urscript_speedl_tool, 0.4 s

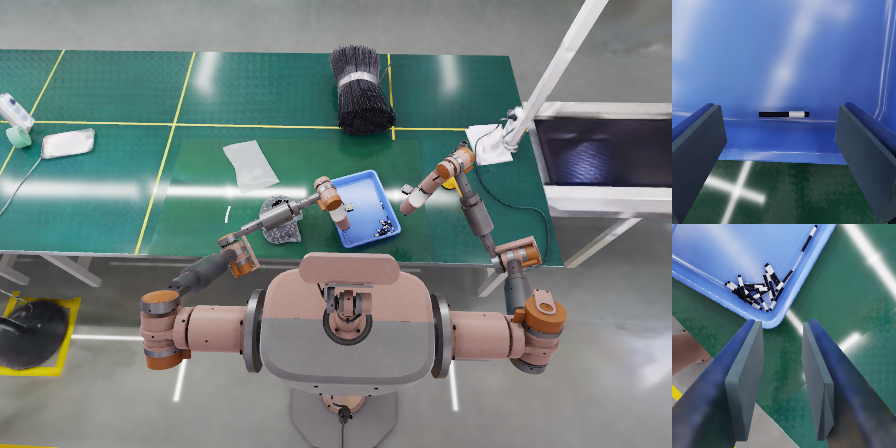R 230 1165 688, -19 96 18, 68 -1 74, 19. L 9 1291 704, 22 97 9, 35 0 -94, 57. Camera 1354, -1 88 47, 100 1 0

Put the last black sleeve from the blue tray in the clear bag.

speedl(in_tool([0.000, 0.000, 0.000, 0.00, 0.00, 0.00]), a=5) # right
rq_move(197) # right
speedl(in_tool([-0.004, 0.005, 0.051, -0.01, 0.02, 0.02]), a=5) # left
rq_move(71) # left
